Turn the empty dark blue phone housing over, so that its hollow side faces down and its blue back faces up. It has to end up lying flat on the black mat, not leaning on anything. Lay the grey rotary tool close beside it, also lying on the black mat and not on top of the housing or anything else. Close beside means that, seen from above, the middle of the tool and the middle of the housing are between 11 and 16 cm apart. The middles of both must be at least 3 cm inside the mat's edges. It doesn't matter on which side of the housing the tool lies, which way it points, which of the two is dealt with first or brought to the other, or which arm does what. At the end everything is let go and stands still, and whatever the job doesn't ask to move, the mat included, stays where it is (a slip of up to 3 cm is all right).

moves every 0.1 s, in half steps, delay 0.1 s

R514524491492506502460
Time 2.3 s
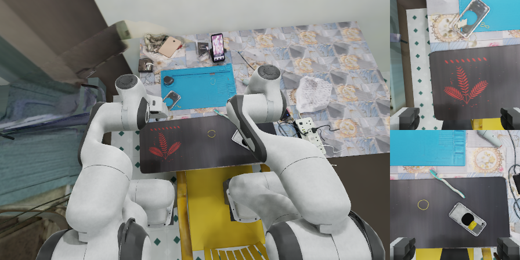C571 R551702344500600499600500508079e560618229 L440707336499600496600501503078e444617224

R527546483486514503460
R543570474478520505463
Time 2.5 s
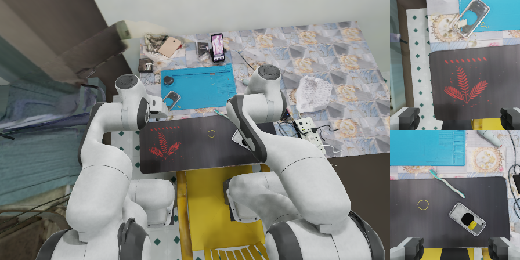C571 R552703343500600499600500508051e560618229 L440707336499600496600501503078e444617224

R554586469474524507485
R558592467472526507506
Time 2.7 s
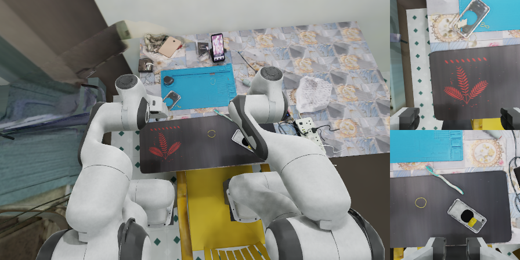C571 R556708341498600493600502502024e560617232 L440707336499600496600501503078e444617224

R543574476478520505500
R543572478478520505500
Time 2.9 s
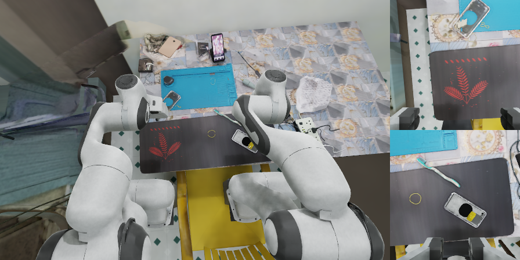C571 R560714338496599486600504496025e559615235 L440707336499600496600501503078e444617224

R545574478478520505500
R551582474476524505500
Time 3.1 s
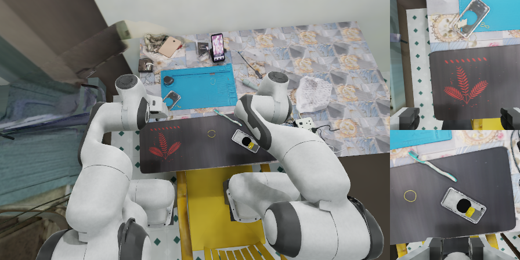C571 R562718337494598482600504492025e559614239 L440707336499600496600501503078e444617224

R543572478482520505500
R545576478480520505500
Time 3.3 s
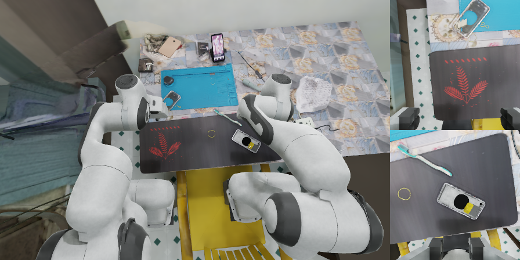C571 R566723335492597477599505486025e559613243 L440707336499600496600501503078e444617224

R547580478480520505500
R553586475476522505500
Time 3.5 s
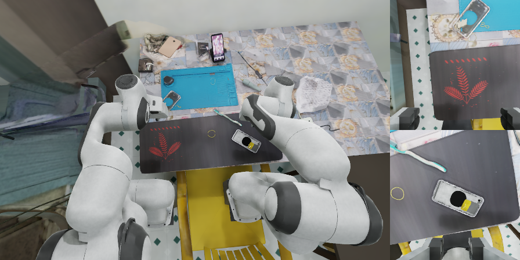C571 R569727333489596473598506482025e560612248 L440707336499600496600501503078e444617224

R545574480480518505500
R545576480478520505500
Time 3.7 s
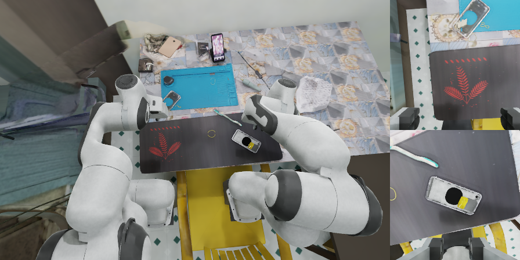C571 R572732331486594468597506476025e560611254 L440707336499600496600501503078e444617224

R547580480476520505500
R551584480474522507500
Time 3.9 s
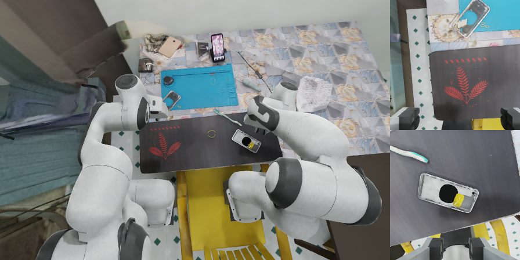C571 R574736329485593465596506473025e561611258 L440707336499600496600501503078e444617224

R549590482472526507500
R545590486472526509500
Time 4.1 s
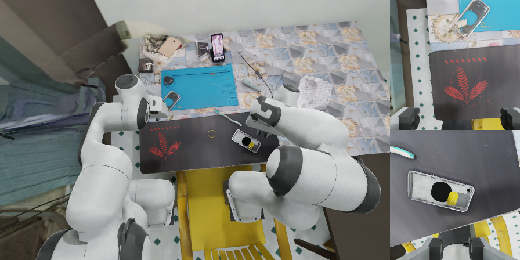C571 R578742327481589460594505465025e563611267 L440707336499600496600501503078e444617224

R537584490474524509500
R528570495478518507500
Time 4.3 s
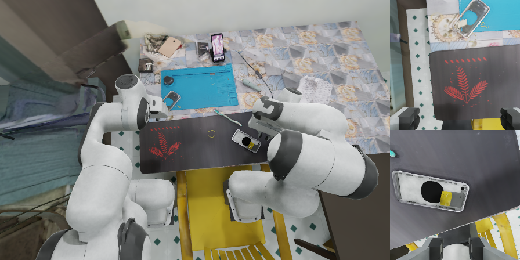C571 R581747325476586455591504459025e564612275 L440707336499600496600501503078e444617224

R522562499482516507500
R516554501484514505500
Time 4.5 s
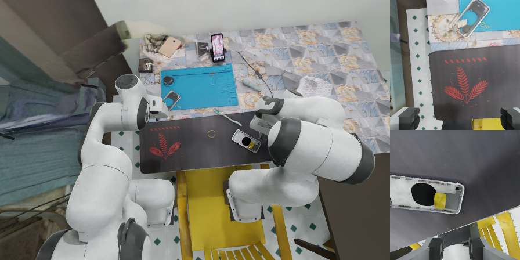C571 R582751324474584452589502455025e566614282 L440707336499600496600501503078e444617224

R512546501486512505500
R510540498488510505500
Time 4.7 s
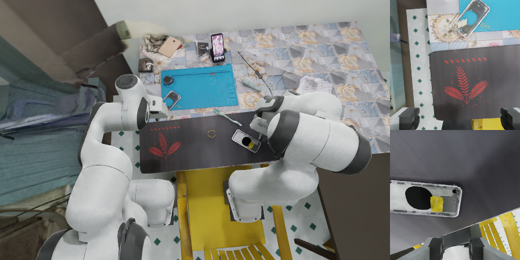C571 R583754324472582450588501453025e567615286 L440707336499600496600501503078e444617224

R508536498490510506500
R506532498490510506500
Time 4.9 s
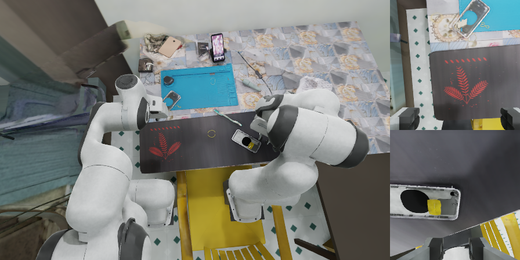C571 R583756324470580448587501451025e567616290 L440707336499600496600501503078e444617224

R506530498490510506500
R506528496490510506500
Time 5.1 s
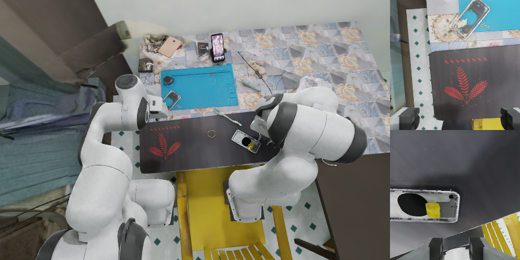C571 R584757324469580448586500450025e568617291 L440707336499600496600501503078e444617224

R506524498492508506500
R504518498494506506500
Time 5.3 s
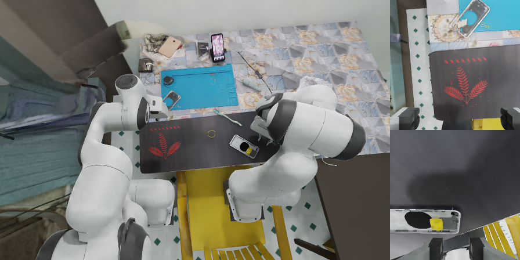C571 R584759324468579447586500448025e568618294 L440707336499600496600501503078e444617224

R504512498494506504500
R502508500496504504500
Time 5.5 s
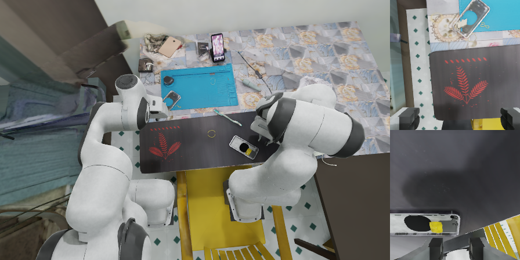C571 R584760323468578447585499448025e569618295 L440707336499600496600501503078e444617224

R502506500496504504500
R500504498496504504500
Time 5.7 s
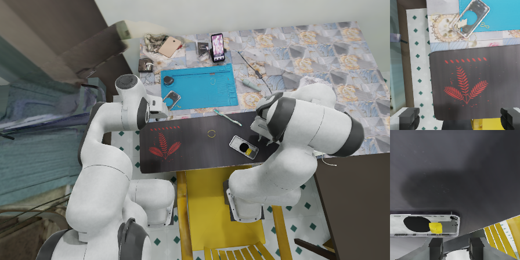C571 R584760324467578446585499447025e569619296 L440707336499600496600501503078e444617224

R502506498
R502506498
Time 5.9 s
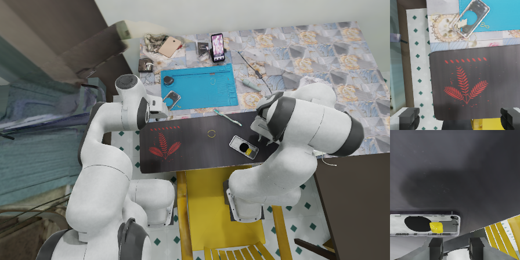C571 R584760324466577446584499446025e569619296 L440707336499600496600501503078e444617224

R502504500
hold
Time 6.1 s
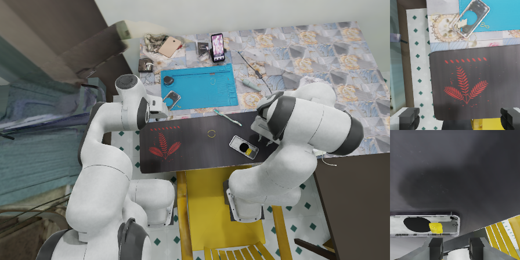C571 R584761323465576446584499446025e569620297 L440707336499600496600501503078e444617224

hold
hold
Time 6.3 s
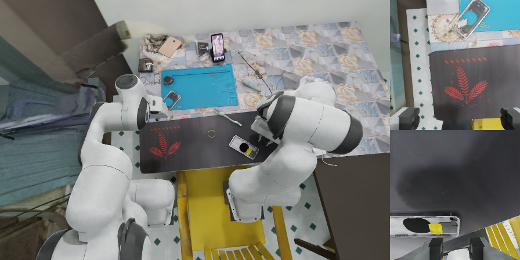C571 R585761323465576445584499446025e569620297 L440707336499600496600501503078e444617224

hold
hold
